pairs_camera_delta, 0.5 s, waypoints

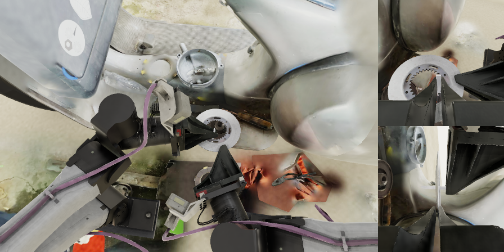R 70 56 556, -34 -82 46, -6 -47 -88, 4. L 49 13 551, 99 -12 9, 15 85 -50, 5. Camera 736, -6 -37 -93

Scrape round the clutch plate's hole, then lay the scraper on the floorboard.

R: position x=+2 y=-1 z=+0 rotation rx=+0.3 ry=+0.8 rz=+0.6 grip=-4 | L: position x=-16 y=-18 z=+7 rotation rx=+0.9 ry=-5.1 rz=-9.3 grip=-5
